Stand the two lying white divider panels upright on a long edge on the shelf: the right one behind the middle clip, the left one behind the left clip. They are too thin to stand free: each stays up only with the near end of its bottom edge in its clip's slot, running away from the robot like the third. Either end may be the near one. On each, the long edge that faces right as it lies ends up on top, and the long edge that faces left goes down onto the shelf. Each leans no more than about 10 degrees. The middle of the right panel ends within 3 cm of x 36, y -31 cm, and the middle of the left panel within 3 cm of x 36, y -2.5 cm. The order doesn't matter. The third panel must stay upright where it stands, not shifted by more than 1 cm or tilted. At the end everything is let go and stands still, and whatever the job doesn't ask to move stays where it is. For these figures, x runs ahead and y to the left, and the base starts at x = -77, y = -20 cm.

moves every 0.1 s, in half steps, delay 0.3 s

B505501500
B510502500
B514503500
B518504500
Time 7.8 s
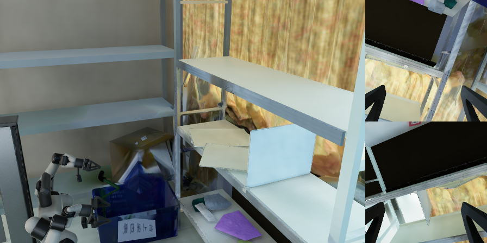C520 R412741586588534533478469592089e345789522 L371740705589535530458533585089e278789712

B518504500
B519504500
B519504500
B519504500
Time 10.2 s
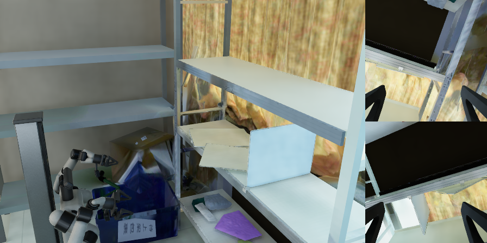C520 R436741601588534533478469592089e369789536 L395740719589535530458533585089e301789726

B519504500
B519504500
B519505500
B518505500
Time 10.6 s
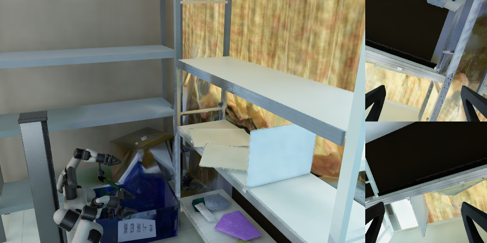C520 R441741603588534533478469592089e373789539 L399740722589535530458533585089e306789729

B518505500
B518504500
B519504500
B519504500
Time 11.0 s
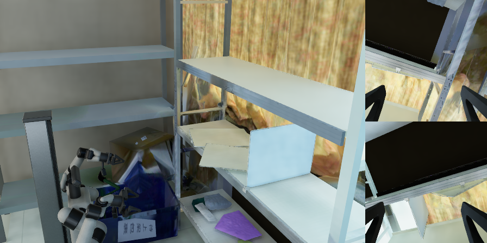C520 R445741606588534533478469592089e378789542 L403740724589535530458533585089e310789732

B519504500
B519505500
B519505500
B519505500
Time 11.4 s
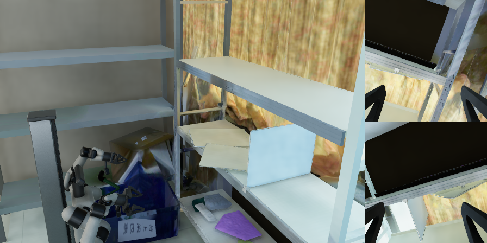C520 R449741609588534533478469592089e382789544 L408740727589535530458533585089e314789734

B519504500
B519504500
B518504500
B518504500
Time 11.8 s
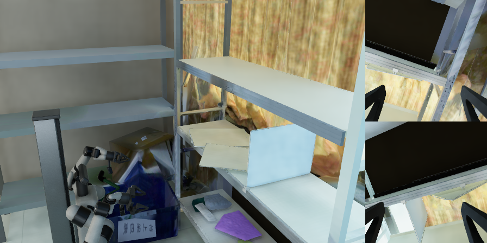C520 R453741611588534533478469592089e386789547 L412740730589535530458533585089e319789737

B518505500
B519505500
B519505500
B519504500
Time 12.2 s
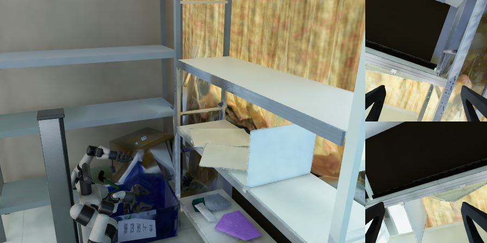C520 R458741614588534533478469592089e390789549 L416740732589535530458533585089e323789739

B519504500
B519504500
B519504500
B519505500
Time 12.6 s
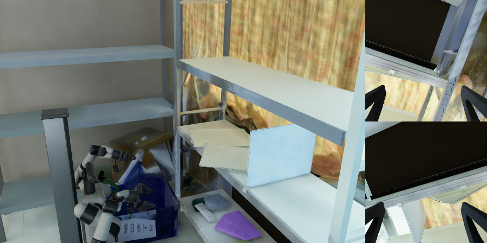C520 R462741617588534533478469592089e395789552 L420740735589535530458533585089e327789742

B518505500
B518505500
B518504500
B519504500
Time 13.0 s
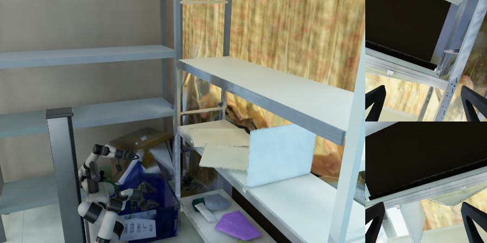C520 R466741619588534533478469592089e399789555 L425740737589535530458533585089e331789745

B519504500
B514503500
B509503500
hold
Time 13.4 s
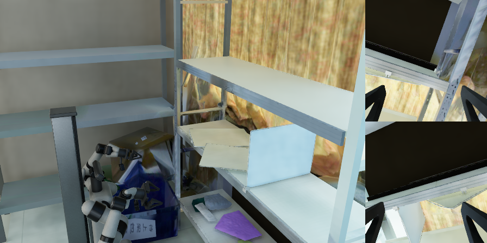C520 R470741622588534533478469592089e403789557 L429740740589535530458533585089e335789747

hold
hold
hold
R515486518509504499500
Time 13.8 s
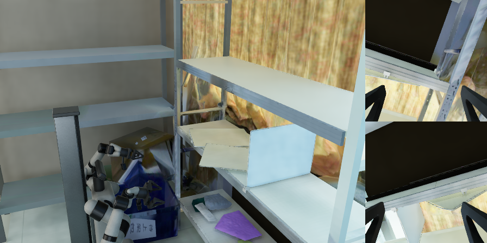C520 R473741623588534533478469592089e406789559 L431740742589535530458533585089e338789749

R527472537519506500500
R540458561528508499493
R547450570532510499493
R549452572532510499487
R545452571533510497491
R540458565533510497485
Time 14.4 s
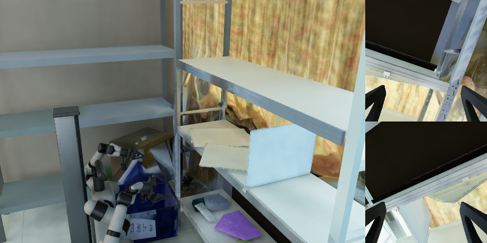C520 R479734631590529532484453587084e410783558 L431740742589535530458533585089e338789749

R538464560530510498490
R526478541518506498495
R526478541520506498491
R535472544532510499491
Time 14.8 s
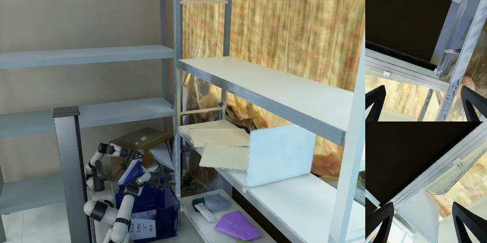C520 R489724643593520531491431572065e420769558 L431740742589535530458533585089e338789749

R537472551534510499490
R536472549533512497495
R537470541535512498500
R534480542532510499500e550456556
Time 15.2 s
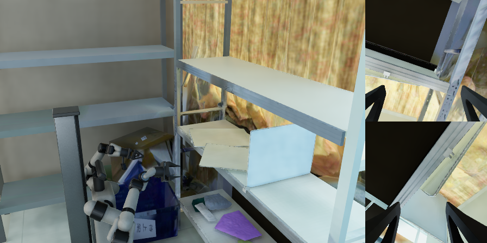C520 R496719651595514528495418557052e427757562 L431740742589535530458533585089e338789749

R521490524519506500500e533484537
R522504523518506502500
R524500517525510502500
R522496521522508499500
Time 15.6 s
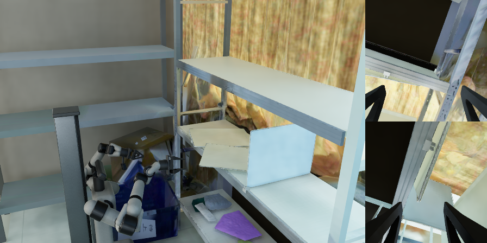C520 R502712658597504522496407536048e435745571 L431740742589535530458533585089e338789749

R519498517519506500500
R520500509519506500500
R516498510517506500500
R513500511517504500500
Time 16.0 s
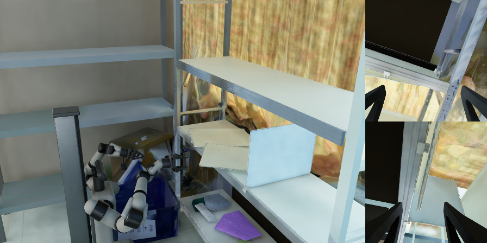C520 R506711661598502518499402521048e441741578 L431740742589535530458533585089e338789749

R507496509511502500500
R509502505513504500500
R511502504517506500500
R510502508515504501500
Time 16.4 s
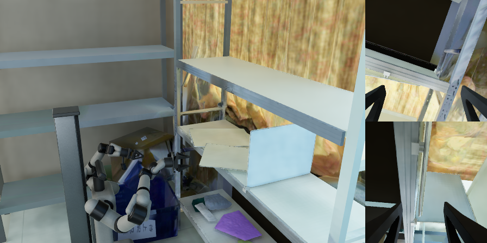C520 R509710663599500514499400510048e444740583 L431740742589535530458533585089e338789749

R504502506506502500500
hold
hold
hold
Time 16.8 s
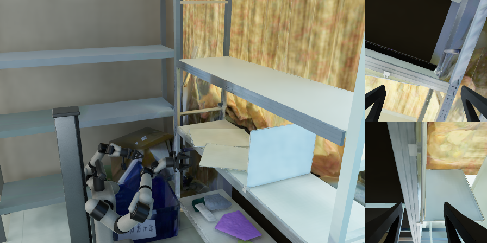C520 R511711664599500511499400501048e447740587 L431740742589535530458533585089e338789749

R516500497500506500500
R531500496500512500500
R549502494500520500500
R548494496501522498500
R532492501501514498500
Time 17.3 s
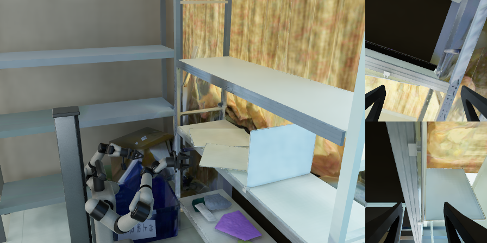C520 R513712663600500508500400500048e447739589 L431740742589535530458533585089e338789749

R525492502499508497500
R529492497499506497500
R531498496500506500500
R523498500500504500500
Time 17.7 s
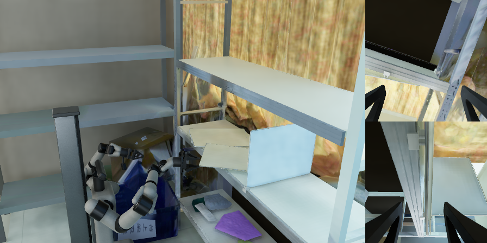C520 R522712662600501496501400500048e450735595 L431740742589535530458533585089e338789749

R518504502
R516504502
R515502499
R517502500
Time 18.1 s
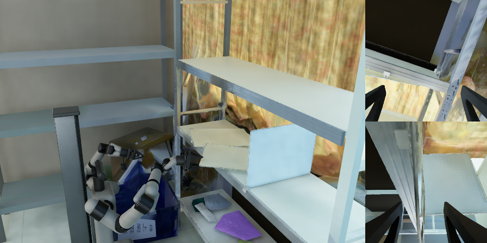C520 R526710661600500492500400498048e451735597 L431740742589535530458533585089e338789749

R517500500
R516500502
R508498501
R501498503499500497460
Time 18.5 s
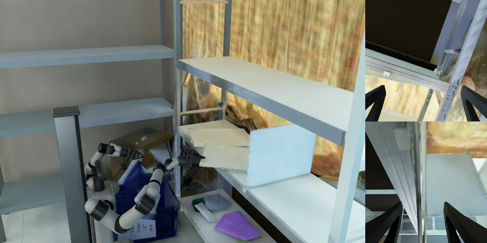C520 R529711661600500492500400499048e452737598 L431740742589535530458533585089e338789749

R499496504499500497460
R499498504498500499467
R499498504498500499488
R499502502500500500494
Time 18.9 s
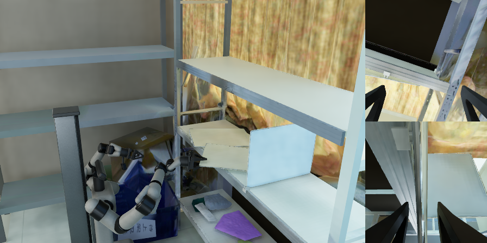C520 R531711661600500491500400499023e452738598 L431740742589535530458533585089e338789749

R501502503500500500494
R501502503500500500494
hold
hold
hold
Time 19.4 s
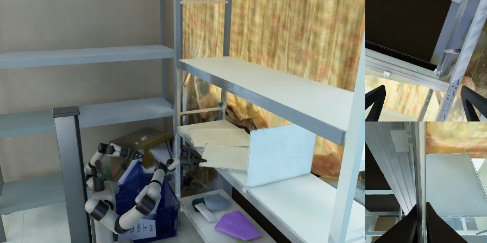C520 R531711661600499491499400499007e452737599 L431740742589535530458533585089e338789749

hold
R504472499491498497494 L516494484492502497500
R509446499483494494494 L533486472484504497500
R515426495477492492494 L547480457482506496500
R515418486477492492494 L549480452482508496500
R514420484479494493494 L546482453483508494500
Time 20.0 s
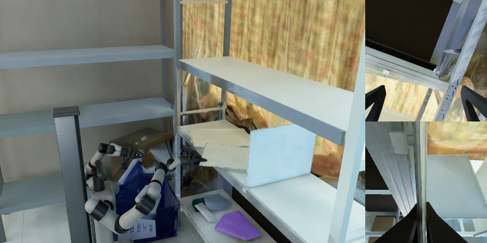C520 R532709662600498493499400504007e452737598 L433739741589535529458537583089e339788750

R516418480479494493494 L548480453480508495489
R516410480475494491494 L552478450480508495489e532456524
R512416477480494491494 L546482455484508497494
R511414476480494491494 L544478454485508495493
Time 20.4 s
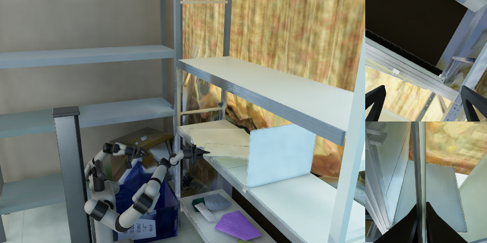C520 R536697662600496500496402522007e449733595 L442735733591535522463550578086e342780754

R513414481478492490494 L549474452479508493493
R509420480482494491494 L545482457482508496500
R509424482482492491494 L545484457484508497491
R508424488477490492494 L552480455480506495491
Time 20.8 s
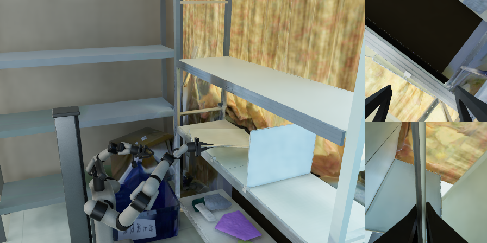C520 R541685661600495507493409540007e447729594 L452731725593533513468562572073e348772758

R507428487479492493494 L546482459483506494500
R505432493479492493494 L546480459483506494493
R508430496475492493494 L553476459479506495493
R503436499479492493494 L548480462484506497500
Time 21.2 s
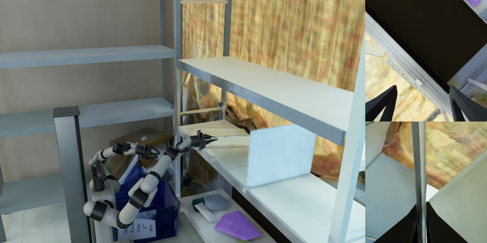C520 R545674658599495513489417554007e445725596 L462727717595531505473571565062e354761760

R500438500481492493494 L548482460484506497495
R502438505477490494494 L553478459480506495495e551460493
R503442503479492495494 L548482462484506497500e549470492
R499446510479492493494 L553494466482506498500
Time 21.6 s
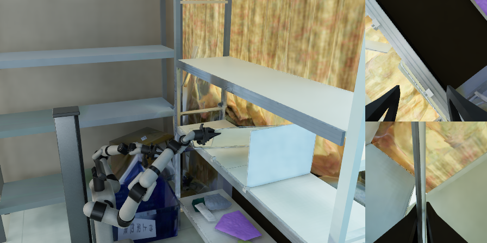C520 R548665657598497519485427567007e444720602 L472723710596528498478580556054e360751760

R498448518475490493494 L561494464477506498500
R496452522477492494494 L551492465482506498500
R491450526479490493494 L552484467484504498500
R492448510487492495494 L534484482487502500500
